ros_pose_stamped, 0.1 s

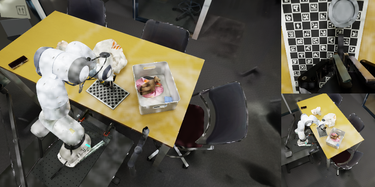R 472 98 40, -2 2 -100, 100 -9 -2, 13. Camera -62 -489 1123, 47 26 -84, 52 -86 2
pose: {position: {x: 0.4716, y: 0.0985, z: 0.0398}, orientation: {x: -0.739, y: -0.673, z: -0.002, w: 0.015}}
gripper: {position: 0.0132}

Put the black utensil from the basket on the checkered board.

pose: {position: {x: 0.4788, y: 0.1000, z: 0.0284}, orientation: {x: -0.745, y: -0.667, z: 0.000, w: 0.002}}
gripper: {position: 0.0000}
